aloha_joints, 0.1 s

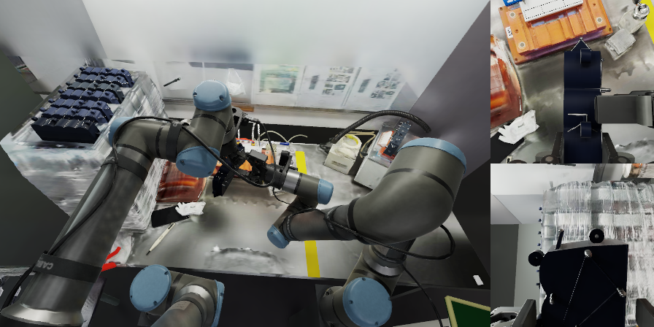R joints -38 -105 -137 63 110 90, 374 93 342, 34 94 0, 0 0 -100, 88. L joints -98 -65 -108 -84 88 12, 343 113 374, 24 -9 -97, -35 -94 0, 34. Camera -125 52 947, 63 1 -77, 6 -100 3
[-1.706, -1.127, -1.880, -1.472, 1.537, 0.215, 0.39, -0.668, -1.832, -2.391, 1.093, 1.917, 1.569, 1.00]

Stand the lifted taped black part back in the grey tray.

[-1.706, -1.127, -1.880, -1.472, 1.537, 0.215, 0.00, -0.702, -1.790, -2.448, 1.112, 1.952, 1.570, 0.99]
